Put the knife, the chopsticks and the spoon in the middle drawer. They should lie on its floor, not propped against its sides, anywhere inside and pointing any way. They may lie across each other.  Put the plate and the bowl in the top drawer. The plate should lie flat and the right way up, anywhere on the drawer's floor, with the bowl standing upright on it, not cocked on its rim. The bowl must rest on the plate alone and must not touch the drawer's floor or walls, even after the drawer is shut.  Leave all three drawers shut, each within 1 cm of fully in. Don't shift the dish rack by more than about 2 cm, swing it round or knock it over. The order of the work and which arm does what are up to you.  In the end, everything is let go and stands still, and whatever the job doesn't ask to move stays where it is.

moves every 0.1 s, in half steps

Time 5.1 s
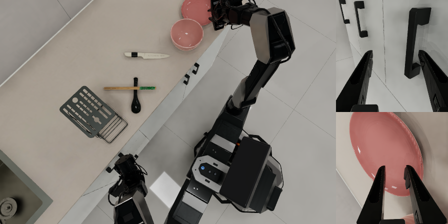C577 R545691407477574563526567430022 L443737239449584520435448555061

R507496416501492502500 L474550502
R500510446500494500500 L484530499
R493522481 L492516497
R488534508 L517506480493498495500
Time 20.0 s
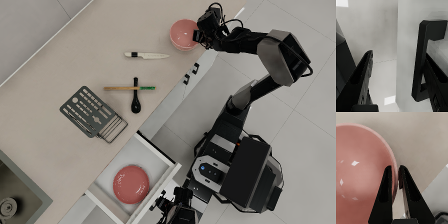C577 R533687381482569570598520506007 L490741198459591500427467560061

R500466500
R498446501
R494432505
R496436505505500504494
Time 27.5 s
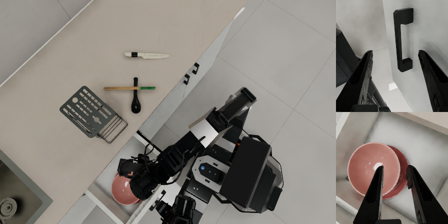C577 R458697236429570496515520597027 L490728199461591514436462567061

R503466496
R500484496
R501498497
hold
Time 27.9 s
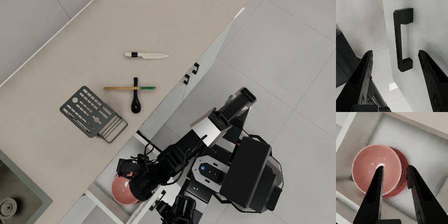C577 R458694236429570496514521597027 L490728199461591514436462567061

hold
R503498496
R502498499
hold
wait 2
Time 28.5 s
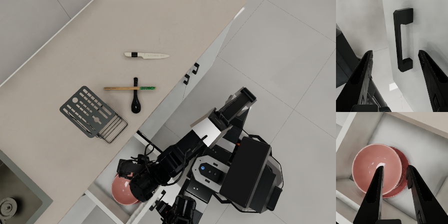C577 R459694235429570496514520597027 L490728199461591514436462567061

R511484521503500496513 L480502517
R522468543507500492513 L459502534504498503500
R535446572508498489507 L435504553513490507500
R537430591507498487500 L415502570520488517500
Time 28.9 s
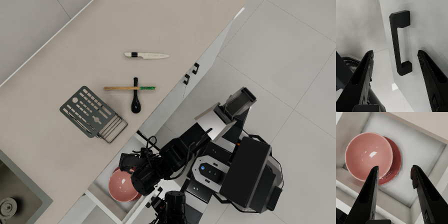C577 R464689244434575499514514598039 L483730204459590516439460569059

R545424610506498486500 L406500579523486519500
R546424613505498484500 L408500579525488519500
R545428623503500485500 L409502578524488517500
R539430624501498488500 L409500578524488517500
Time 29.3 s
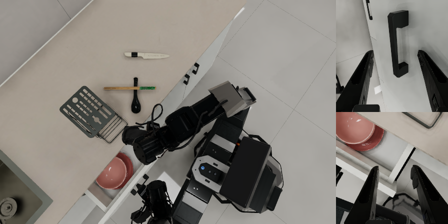C577 R472677265443582500512508599039 L467731218448582525441445560059

R522438632498498492500 L408500579522490516500
R512450638496498493500 L408500579522492516500
R493476640498500492500 L408500579522492516500
R477494640501500493500 L407498581523492515500
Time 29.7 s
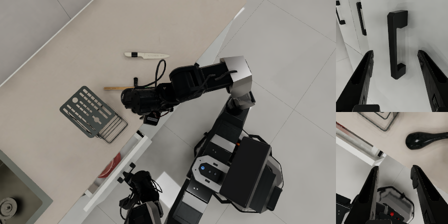C577 R474669288447585498508508599039 L453732229440574530445435552059

R476526633505498488500 L418498569517494511500
R480550629506498481500 L429494559513494509500
R499564604505498475500 L449496542509496504500
R509566583505500475500 L460494532506498504500
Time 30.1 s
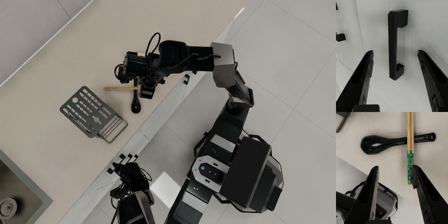C577 R471677314458591501505502600039 L440733240436569534447428546059

R516554557503498479500 L476494519
R520544539502498481500 L486494512
R514526522501500488500 L489492510
R506512508 L489490510
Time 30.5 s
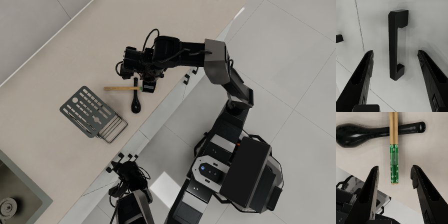C577 R474684320467594501504500600039 L439733241436569533447428546059

L489490510
L489490510
L489490510
L489490510
L489490510
L489490510
L508490494503498501500
L527488477499498498500
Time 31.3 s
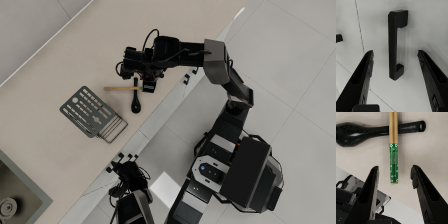C577 R474684320468595501504500600039 L440732240435569533447428545060

L545514461490496494500
L557544453483494489500
L544592462474494484500
L526622471471494483500
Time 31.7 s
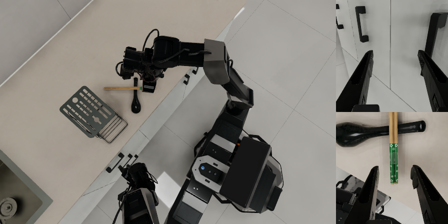C577 R474684320468595501504500600039 L448743233440577522440438550060

L509636487472494485500
L500638496476494488500
L489632510484494490500
L483628515487494493500
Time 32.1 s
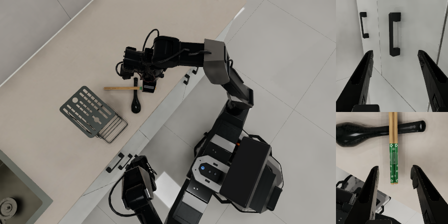C577 R474684320468595501504500600039 L448768233445583508434451557060

L478608518491496496500
L480594517494496496500
L482570514495496496500
L487552514
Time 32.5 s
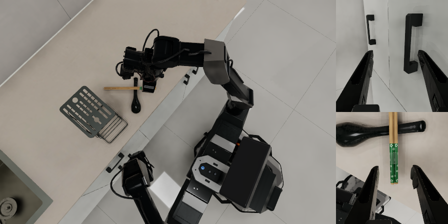C577 R474684320468595501504500600039 L446785236447585503431456558060

L490528507
L493510504
L496502500
hold
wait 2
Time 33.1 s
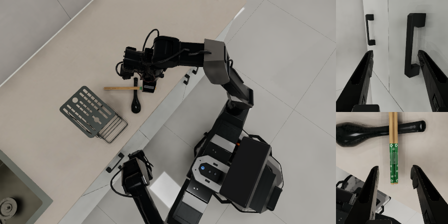C577 R474684320468595501504500600039 L445787237447585503431456557060

hold
hold
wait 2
R497522499 L491516500
R493544499499498498500 L482532500
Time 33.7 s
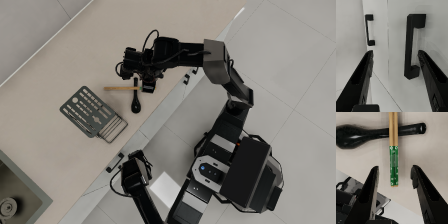C577 R473685320467594501504500600039 L444788237448585503431456557060

R495554498 L478540496
R493552499500498496500 L479538497
R493546499 L482532500
R491542500 L483530502
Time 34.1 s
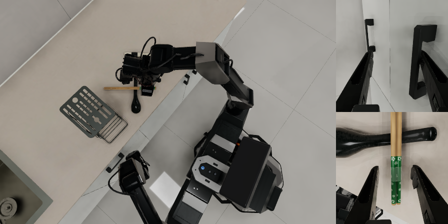C577 R471695320469595501503500600039 L440796236448585502431456557060

R496528500 L488520499
R498516501 L495510498
R500506500500500500461 L520504481495500496500
R500502500500500500461 L543504465493500490500
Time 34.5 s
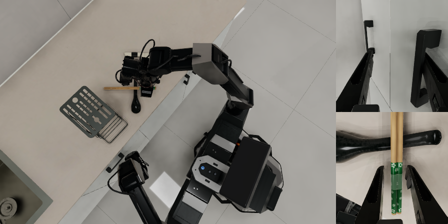C577 R471698320469595501502500600019 L439797236448585503430456556060

R502502499500500500475 L569502442490500489500
R500502500500500500487 L597506417486502485500
R502482499501500502487 L617512400481506480500
R502460499501500502487 L625514393478506480500
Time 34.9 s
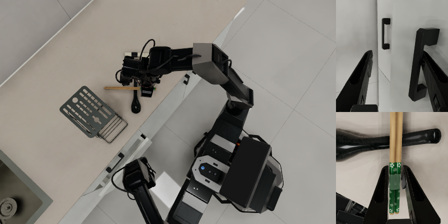C577 R471697320470595501502500600014 L452795226452587501428459555062

R497440499499500507490 L625512393479506477500
R493430499500500513490 L623508397482508473500
R496440500502500513490 L616506403484510472500
R496448500501500511490 L610504408485508474500
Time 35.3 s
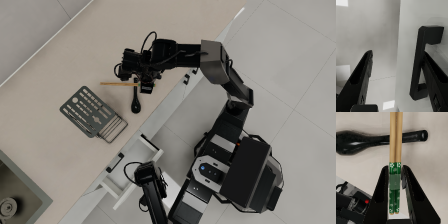C577 R471686320465594501502500600014 L471795211463593497424471559062

R497470499501500506490 L587502424487506480500
R497486499 L568502439487506484500
R500496500 L536500464491504491500
L514500484496504497500
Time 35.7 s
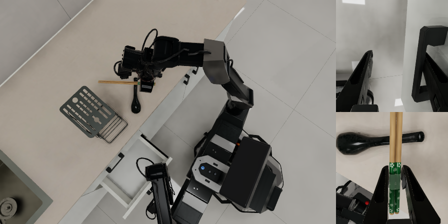C577 R471684320463593501502500600014 L482796202471595493424481562061

L501498497
L497498499
L497498499
hold
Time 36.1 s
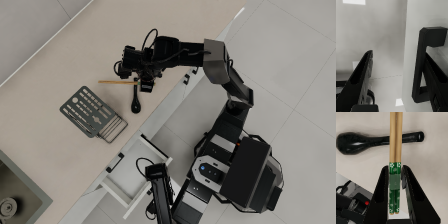C577 R471684320463593501503500600014 L482796202471595493424482563061

hold
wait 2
R503502487499508503490 L496476502
R507506474497514504490 L496454502
R515510454496520506490 L498424505502498504500
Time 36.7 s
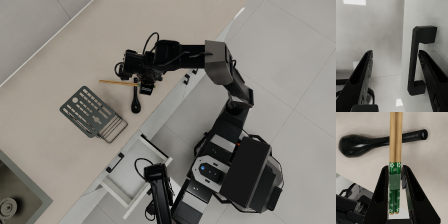C577 R471685319462593502508501600014 L481792202471595493424482563061

R518510444497526511490 L499404503505500506500
R525510429496526518490 L505380504511502508500
R525510422494528523490 L508364503513502509500
R530506417489524528490 L523370531523512493482
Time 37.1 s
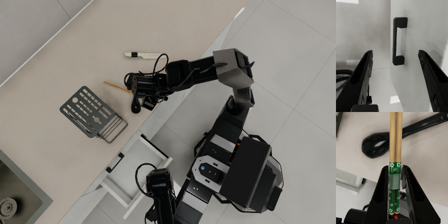C577 R474687307453588509531507595014 L482771202467594497425476561061

R530502417487520531490 L533384555533518476482
R533498423483516533490 L535402572541524470490
R533498423480512535490 L531412574544526471500
R533496427477510534490 L526416570545528477500
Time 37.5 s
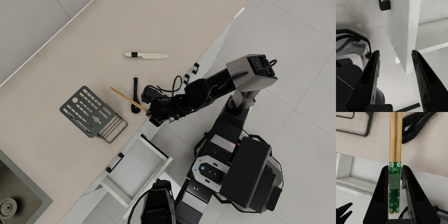C577 R478687290432573507541530586014 L490749216491595529433473569043

R533494429473508532490 L524414569546528481500
R535492433471504531490 L521410568546530485500
R538490434470502529490 L517408565547530492500
R542490436467500528490 L514404563550532497500
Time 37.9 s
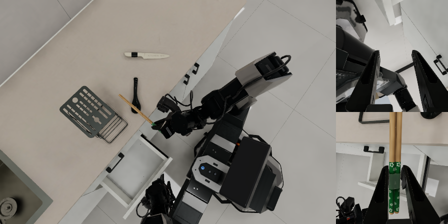C577 R483685278419559498537553576014 L495734227509585553445460573043

R542488438466498526490 L512404559551532499500
R544490442464496523490 L509400554551530503500
R545488443463494519490 L509400549549530509500
R549486446462490517490 L509398545550530510500
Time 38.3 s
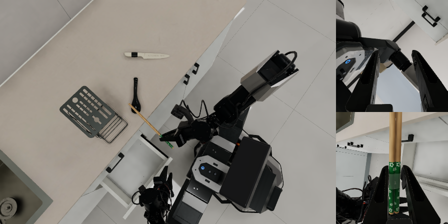C577 R492682265410540482524579557014 L499713238526560576465432565043

R550486448462490517490 L507396541551530512500
R552486451460488514490 L506398533549528518500
R554488452461486511490 L506398529548526520500
R551488458464484509490 L507400523548526520500
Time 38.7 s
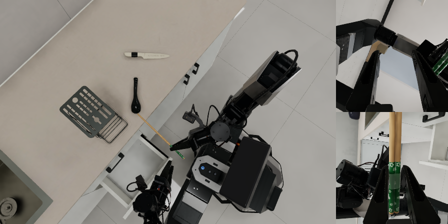C577 R500678257409525468513593536014 L501696243537539585484413547043

R550488461468484507490 L508402521547526521500
R543492469473486505490 L505416515542522521500
R537496472479486502490 L505426511537518519500
R529498478484488499490 L505446506527512513500
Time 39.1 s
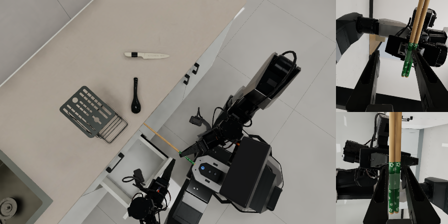C577 R508675250411513456506598516014 L503680246547519586503402521043

R525498483487490500490 L505454504522508511500
R513500491492494502490 L501476502512504505500
R506504495 L500488500
R502506499
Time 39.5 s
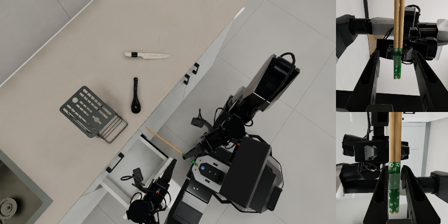C577 R511674248413509452505599510014 L504674247550513586508401511043

hold
hold
hold
hold
L505498515
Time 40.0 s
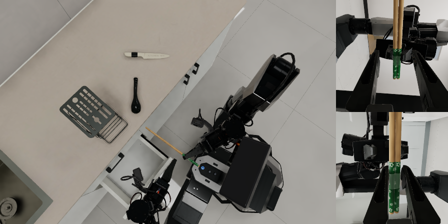C577 R511674248413509451505599510014 L503674247550513586508401511043

L512496528
L519498537
L524502537
L522506534
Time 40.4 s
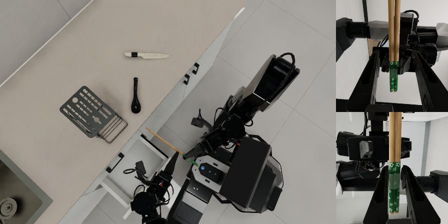C577 R511674248413509451505599510014 L506673253549513586508401510043

L522506529
L514504520
L510502511
L505500504500500500460
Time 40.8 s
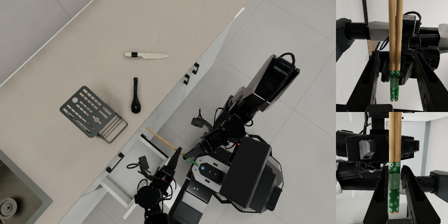C577 R511674248413509451505599510014 L508674257550513586508401510036

L504500503498502501460
L503500501499502503472
L501498502501500502488
L501500502501500502488
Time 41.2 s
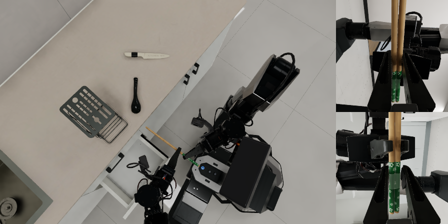C577 R511674248413509451505599510014 L508674257550514586508401511013

L503500501500500500488
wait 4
R501500497501500497525
R501500497501500497525
R500498500500500500519
R501494502
